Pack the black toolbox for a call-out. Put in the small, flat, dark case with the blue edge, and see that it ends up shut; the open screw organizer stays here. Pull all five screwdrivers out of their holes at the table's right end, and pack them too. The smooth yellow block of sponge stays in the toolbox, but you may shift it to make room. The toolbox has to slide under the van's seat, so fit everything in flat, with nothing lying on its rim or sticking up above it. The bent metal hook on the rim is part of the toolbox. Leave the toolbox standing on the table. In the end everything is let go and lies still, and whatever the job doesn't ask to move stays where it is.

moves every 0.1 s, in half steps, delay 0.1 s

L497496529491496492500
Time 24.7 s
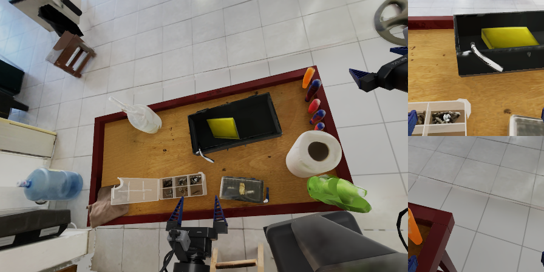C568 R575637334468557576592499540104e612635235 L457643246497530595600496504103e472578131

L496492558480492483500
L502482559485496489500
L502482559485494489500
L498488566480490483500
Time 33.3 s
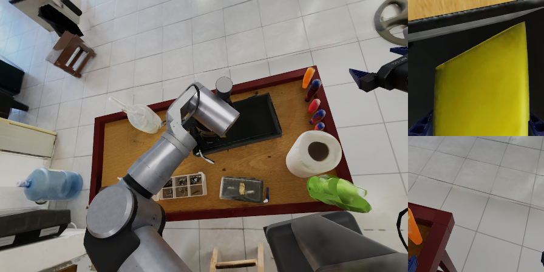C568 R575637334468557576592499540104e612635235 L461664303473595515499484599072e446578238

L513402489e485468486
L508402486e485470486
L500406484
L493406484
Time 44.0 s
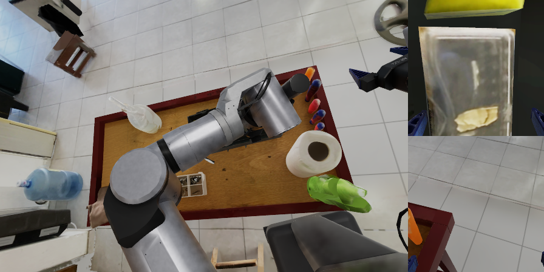C568 R575637334468557576592499540104e612635235 L491658307470591527481466592088e460572252

L500496521
L492498533
L494496538
L498496520
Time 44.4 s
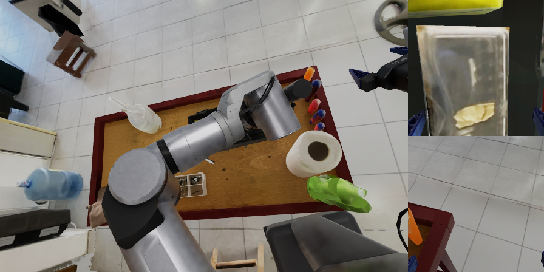C568 R575637334468557576592499540104e612635235 L490659312470591528482466592089e460572252

L501494503
L514450485
L521406475
L524380482e488456493
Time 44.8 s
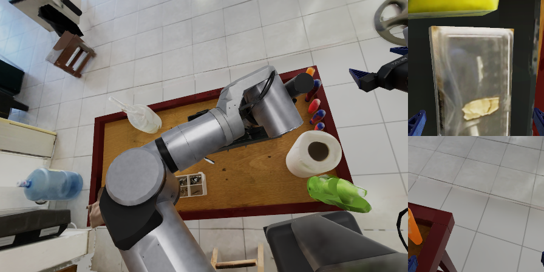C568 R575637334468557576592499540104e612635235 L492650309470591528481466592089e460568252

L517382480e489456491
L509430489
L503474502
hold
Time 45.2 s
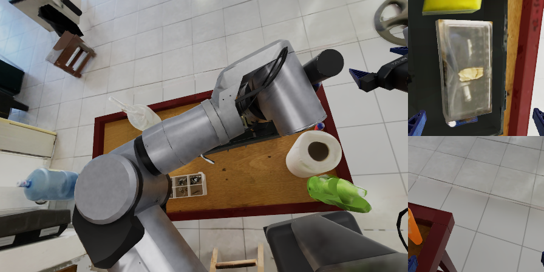C568 R575637334468557576592499540104e611635235 L494636307470591529481465592089e458562250

hold
R500500500490518524479 L475496483496510502500
R500500500479536548479 L451494465493518505500
R500500500477542556487e475502499 L440494456490518506500
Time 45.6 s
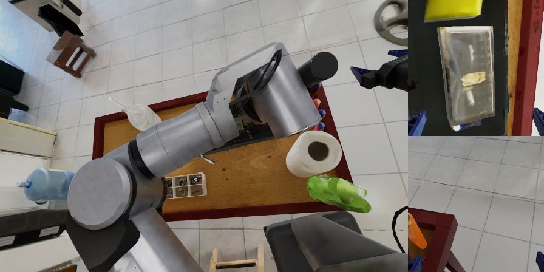C568 R575637334468557576595518527085e609635234 L489635303470591528488467594089e455561248

R499498502487524534500e514500504 L467496474494512503500
R503502502486524531477 L466496475495512501505
R500502500480536546478 L454494464492518502505
R500500500477542556487e493500496 L440494456490518506500
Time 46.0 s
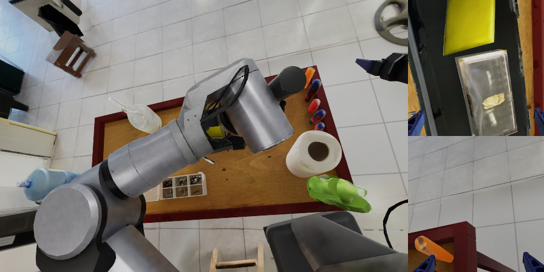C568 R575637334468557576587549500062e606635234 L480634296471592526499473596093e447559240

R502500501485524533500e523500500 L469496475495512504500
R506502501487522530477 L467496474495512501500
R500502500480536546478 L452496463492518502500
R500500500476542558487e506502490 L439494457490518506500
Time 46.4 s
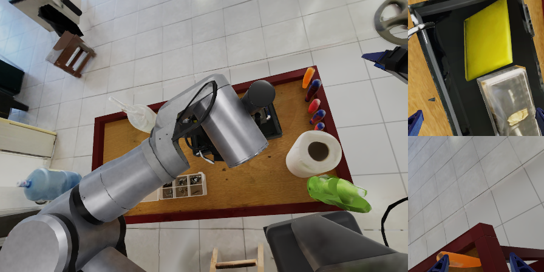C568 R575637334468557576565571474040e606635233 L471633290471593524511479597094e441556232

R501500498488524532500e528500496 L469496475494512503500
R507504500487524530500 L466496475495512501505
R500502500479534548500 L452496463492518502505
R500500500476542558500e506500490 L440494456491518507500
